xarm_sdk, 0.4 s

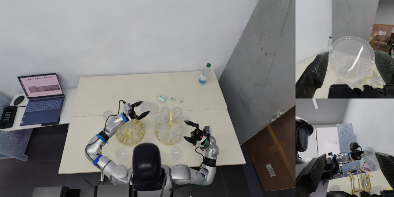R 202 -198 317, 22 81 55, 98 -20 -9, 82. L 351 4 315, 40 -91 14, -92 -39 8, 71. Camera -129 -6 1128, 55 -1 -83, -6 -100 -3
right.set_servo_cartesian([201.9, -197.7, 316.7, -9.6, -56.4, -93.5])
right.set_gripper_position(850)
left.set_servo_cartesian([351.1, 3.8, 315.4, 29.4, -80.5, 84.1])
left.set_gripper_position(735)

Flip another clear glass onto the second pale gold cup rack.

right.set_servo_cartesian([201.2, -199.2, 329.6, -9.6, -58.0, -95.0])
left.set_servo_cartesian([396.3, 46.9, 303.3, 150.2, -86.2, -30.6])
left.set_gripper_position(574)
